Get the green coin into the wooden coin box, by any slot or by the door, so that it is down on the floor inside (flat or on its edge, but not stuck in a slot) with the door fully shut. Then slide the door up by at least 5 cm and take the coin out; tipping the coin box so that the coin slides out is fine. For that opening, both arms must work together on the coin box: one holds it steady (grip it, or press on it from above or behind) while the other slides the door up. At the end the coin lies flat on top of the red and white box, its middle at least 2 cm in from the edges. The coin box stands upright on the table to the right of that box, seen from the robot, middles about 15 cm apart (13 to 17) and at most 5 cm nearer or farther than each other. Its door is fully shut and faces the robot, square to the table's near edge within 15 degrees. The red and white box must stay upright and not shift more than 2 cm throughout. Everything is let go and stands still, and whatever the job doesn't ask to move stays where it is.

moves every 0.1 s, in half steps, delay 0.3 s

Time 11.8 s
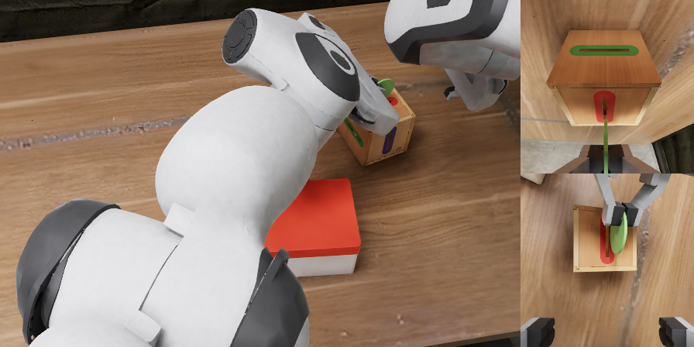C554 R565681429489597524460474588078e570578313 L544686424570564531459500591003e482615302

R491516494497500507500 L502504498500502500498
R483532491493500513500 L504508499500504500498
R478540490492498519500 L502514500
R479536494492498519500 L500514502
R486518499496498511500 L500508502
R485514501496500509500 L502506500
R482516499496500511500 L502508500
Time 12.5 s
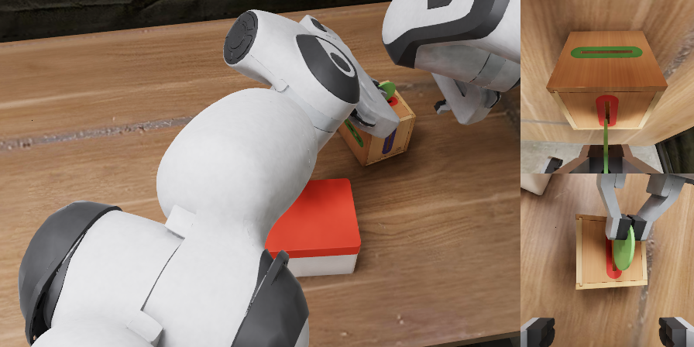C554 R561688426479596518463475589078e572580315 L545688424570565530460501592003e482616302

R480522496496500511500 L500512502
R491512502499500506500 L500506502
R489506502499500506500 L502508502
R487506502497500507500 L502506500
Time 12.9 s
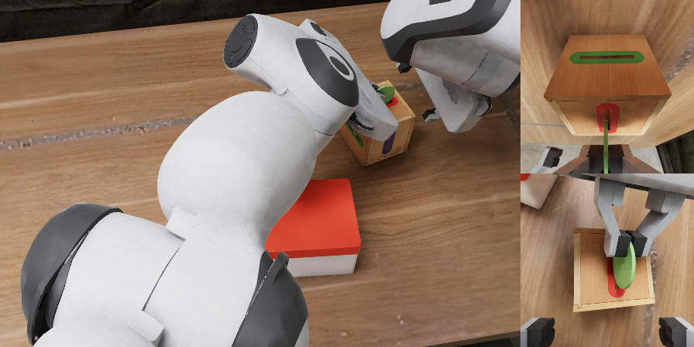C554 R558690425474595516464475590078e573582316 L545689424570565530461501592003e482617303

R490512500497498507500 L502510502
R491512502499498508500 L500510502
R488510500499500508500 L500510502
R488508500497500507500 L500508502
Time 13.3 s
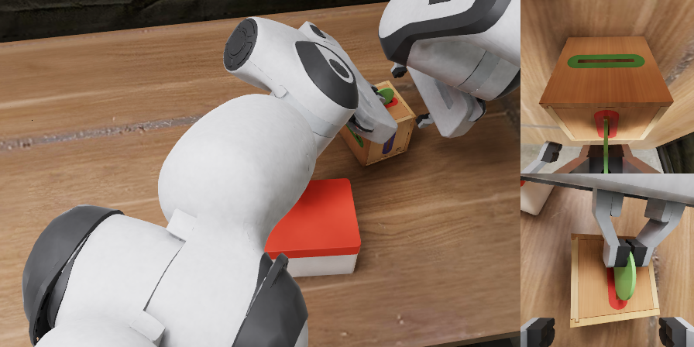C554 R556692425471595514465476591078e574583317 L545691424570565530461501592003e482618303

R494504501 L502504502
R497500504
hold
hold
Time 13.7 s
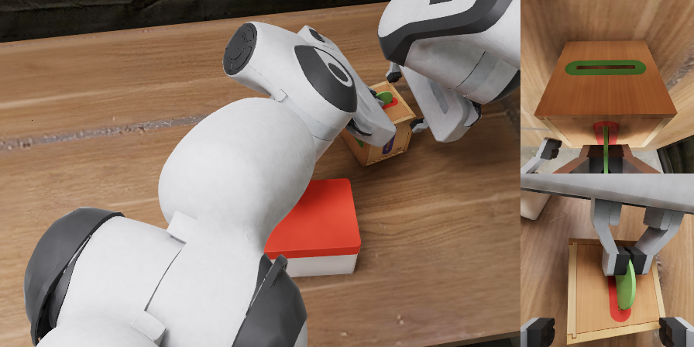C554 R554695425467594512466476591078e575585319 L545692424570565530461501592003e482619303

hold
hold
hold
hold
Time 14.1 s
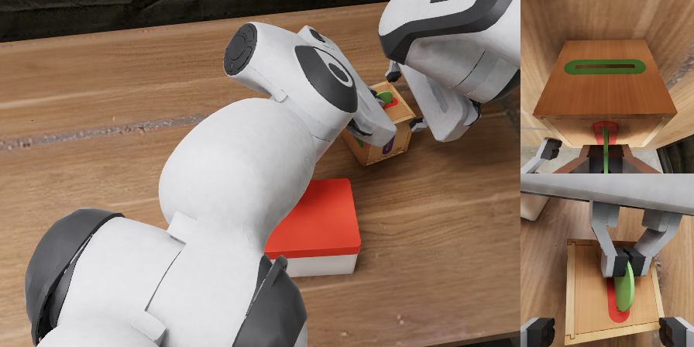C554 R554694425467593513466476591078e575585319 L545692424570564530461501592003e482619303

L500500500500500500531
L500500500500500500531
L500500500500500500526
L500500500500500500505
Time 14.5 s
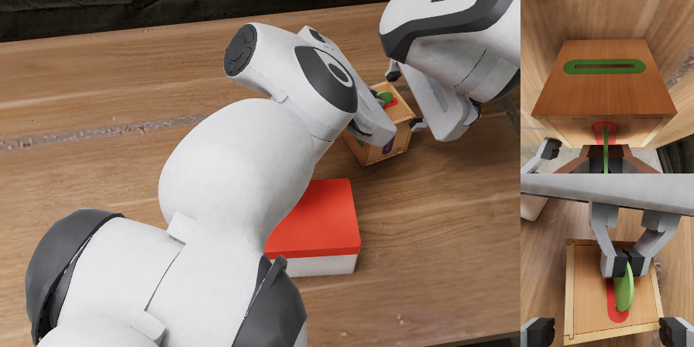C554 R554694425466593512466476591078e575585319 L545692424571564530460500592008e481619303

hold
hold
hold
hold
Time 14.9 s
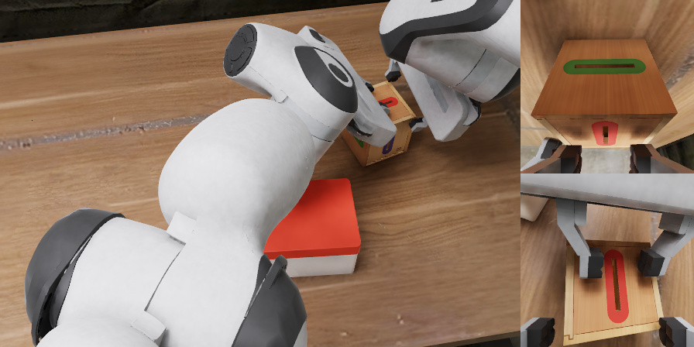C554 R554694425466593512466476591078e575585319 L545692424571564530460500592033e481619303

hold
R492504499 L485504495
R483508495 L469508490
R475510493 L469510490
R472510495 L483506493
R482504497 L499508494
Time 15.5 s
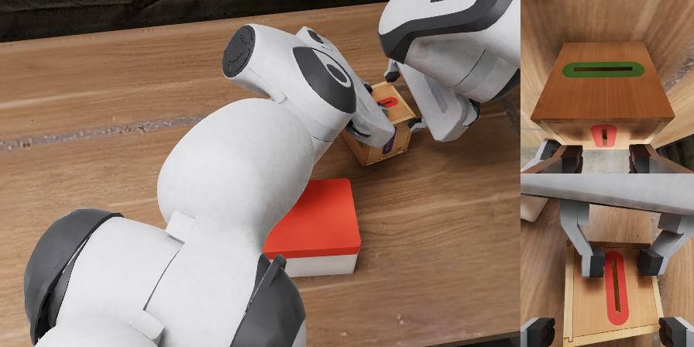C554 R553695425466593512466476591078e575585319 L543693424570564530460500592033e481619303

R492502500 L499512494
L497512495
R499500504 L497516493
R497500506 L497520493
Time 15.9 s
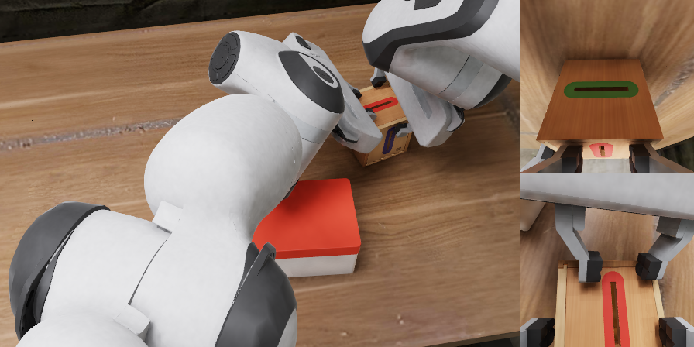C554 R549696424466593512466476591078e573586319 L540695423571564530460500592033e479617304

R497500506 L497522493
R497496504 L497522493
R497492504 L498522491
R497484506 L498522491
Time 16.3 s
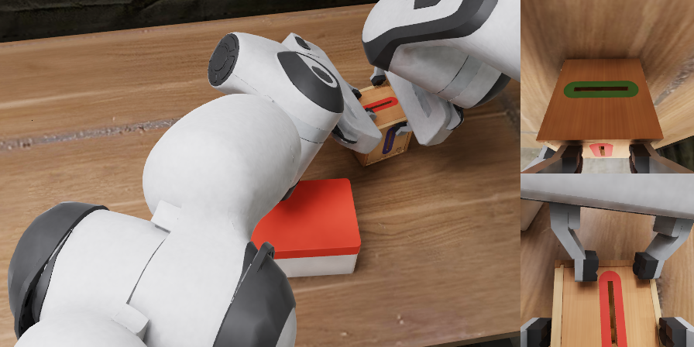C554 R549696425466593512466476591078e573586320 L540695423571563531460500592033e479617304

R497478506 L498522491
R497470507 L498522491
R495464507 L498522491
R497460506 L498522491
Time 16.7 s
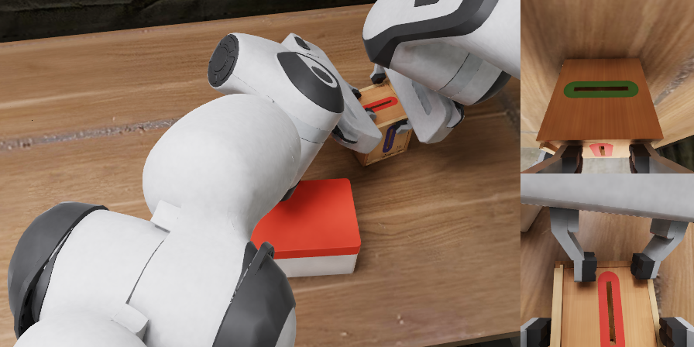C554 R549695425466593512466476591078e573585319 L540695423571563531460500592033e479617304

R497460504 L498522489
R497466504 L500522490
R497482504 L500522490
R497486504 L500522490
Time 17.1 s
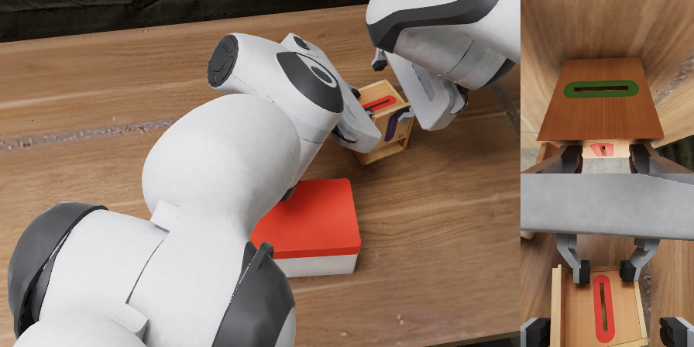C554 R548687425466593512466476591079e573583317 L540695423571563531460500592033e479617304

R497484504 L500522490
R497478504 L500522490
R497478504 L500522490
R497482504 L500522490
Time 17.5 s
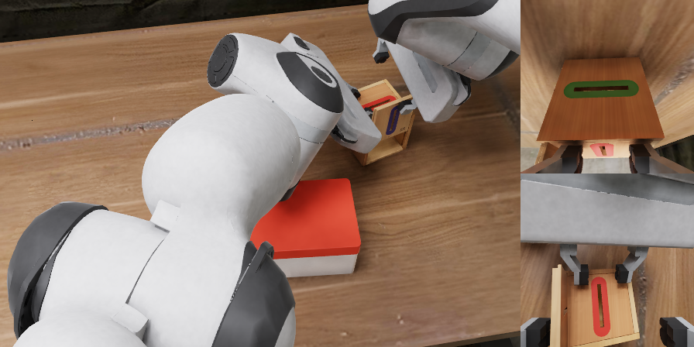C554 R548685425466593512466476591079e573581316 L540695423571563531460500592033e479617304

R497484504 L500522490
R497486504 L500522490
R497492504 L500522490
R497496504 L500522490
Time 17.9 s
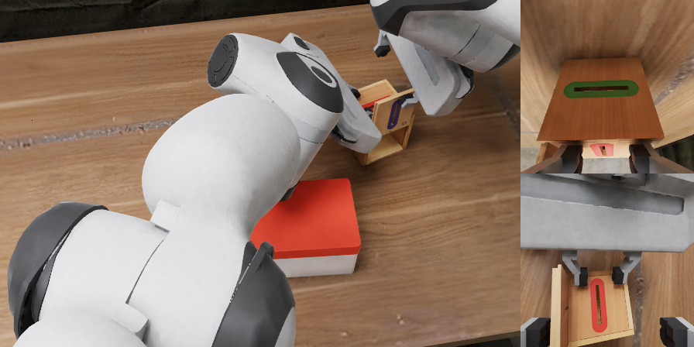C554 R548681425466593512466476591079e573580314 L540695423571563531460500592033e479617304

R497498504 L500522490
R497498504 L500522490
R497498504 L500522490
R497498504 L500522490
R497498504 L500522490
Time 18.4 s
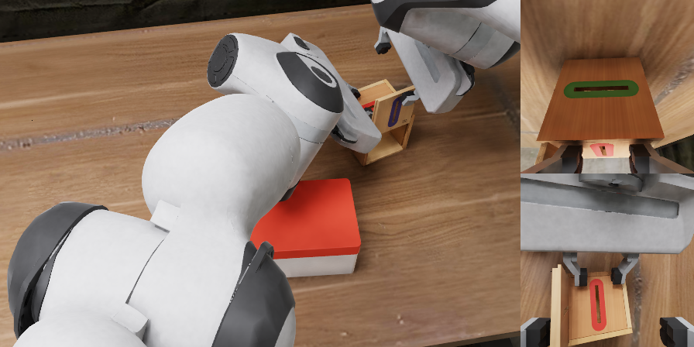C554 R548680425466593512466476591079e572579314 L540695423571563531460500592033e479616304

R497498504 L500522490
R497498504 L500522490
R497498504 L500522490
R497498504 L500522490
R497498504 L500522490
R497498504 L500522490
R501506482498498487491 L486500489
R503516462495496473491 L474480489
R504520458491498470460 L459466470497504504500
R504520468492498476460 L459450458499504504500
R512520478492496480460 L461448446
R512514482495498485467 L477466461
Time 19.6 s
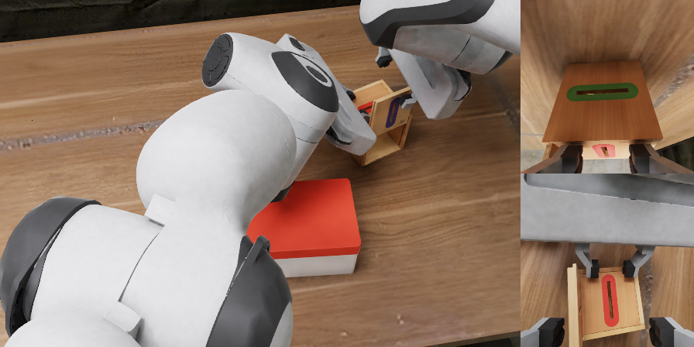C554 R547683420479597508462484591055e569578313 L535693421570565530461500592033e478610302

R504506491495498485489 L474470465498500502500
R505500497493498482494 L469464461497502504500
R505500497492498478494 L459450449
R504500499495498485494 L470460464
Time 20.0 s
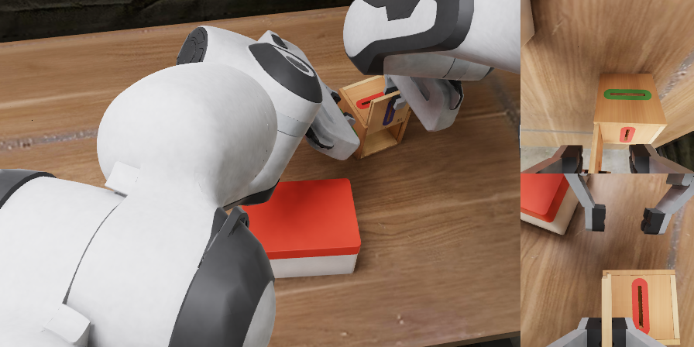C554 R549685417490599505458491590007e565577312 L530686413569566528462500593033e474595297

R507504497497500493494 L472468464500502502500
R509502498 L471466460
R507502497 L459450447499502504500
R503500496 L468460463
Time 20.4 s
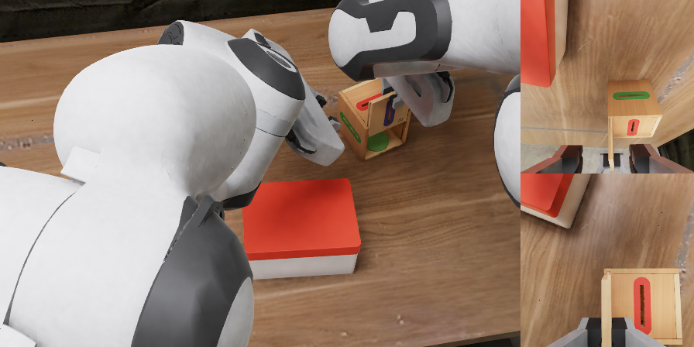C554 R548685417500600501457499590006e563578312 L523680405568568527464500593033e471585291

R503502496 L472470466498502502500
R503502496 L471468462498502502500
R503502496 L459450447497502504500
R503502496 L471458462
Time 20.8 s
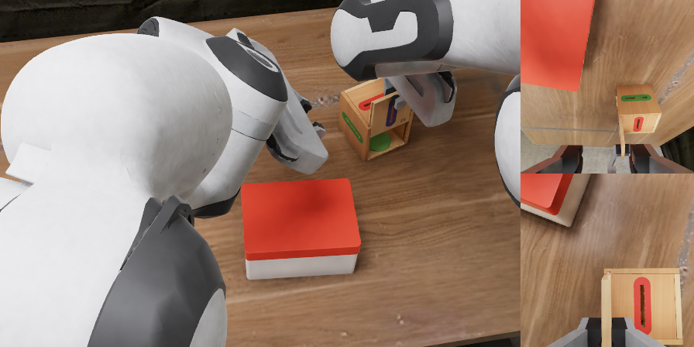C554 R549685417500600501457499590006e563578312 L517673397567569526465500594033e467576284

R503474496 L464458453497502504500
R503448496 L451450438497502504500
R503428496 L432426416497502506500
R503432496 L433424412497504504500
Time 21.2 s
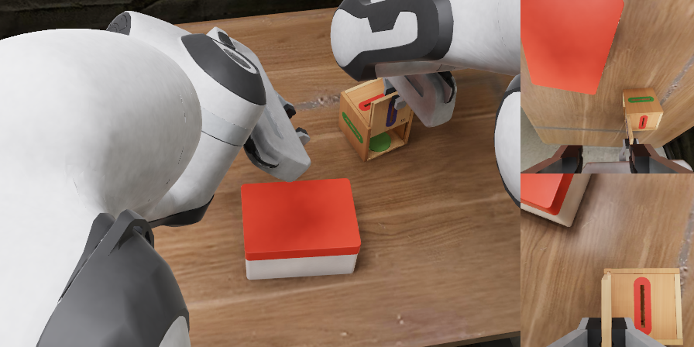C554 R549685417500600501457499590006e563577311 L511667388566571524466500594033e463568274

R502440498 L440436417497504506500
R502438498 L440438421497502506500
R502434498 L438432419497502506500
R503434496 L438432417497504506500
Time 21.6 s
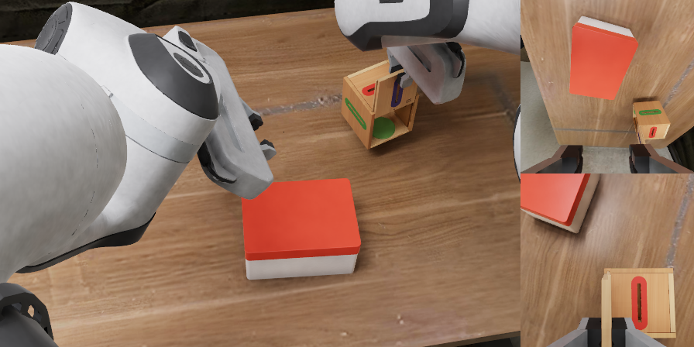C554 R549671417500600501457499590006e564573307 L498653371564574521469500595033e456558258

R502462498 L463460450
R502488498 L489486484
R502506498 L505506505
L503500507
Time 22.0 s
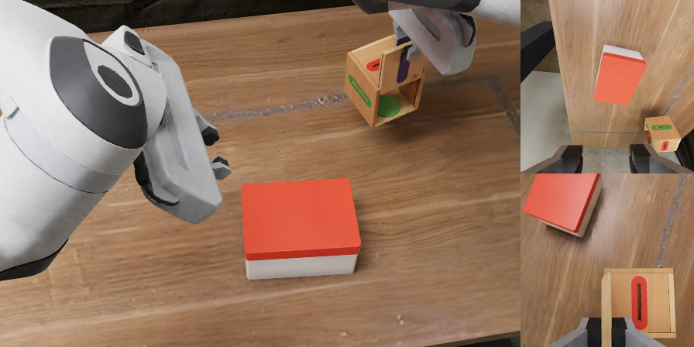C554 R549658417500600501457499590006e564570304 L486641357561577519471500596033e449553242

L498490502
L498492500
L498494498
L498494498
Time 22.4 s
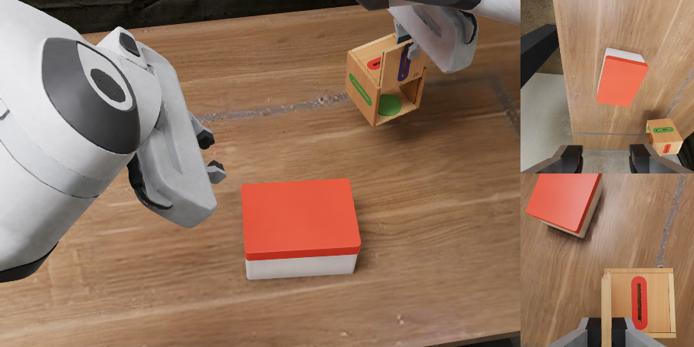C554 R549659417500600501457500590006e564570303 L487642358561577518471500596033e448553241

L498496498
L498496498
L498496500
L498496500
